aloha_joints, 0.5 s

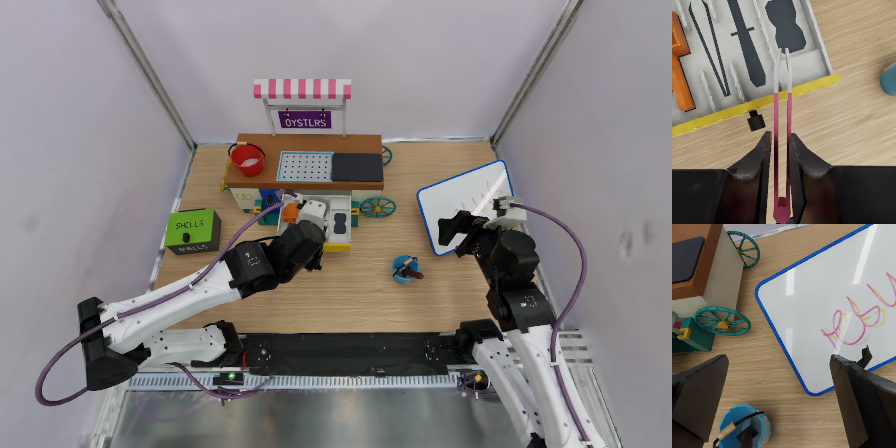R joints 7 28 32 -18 2 17, 253 -274 225, 97 7 -24, 0 -96 -27, 87. L joints -59 66 58 -36 -27 -29, 210 71 197, 71 -32 -63, -36 -93 6, 13. Camera -116 13 863, 51 2 -86, -1 -100 -2
[-1.035, 1.157, 1.013, -0.636, -0.473, -0.499, 0.14, 0.116, 0.491, 0.560, -0.322, 0.042, 0.295, 1.00]

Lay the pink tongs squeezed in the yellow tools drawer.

[-0.829, 1.322, 1.106, -0.626, -0.431, -0.453, 0.08, 0.116, 0.491, 0.560, -0.322, 0.042, 0.295, 1.00]
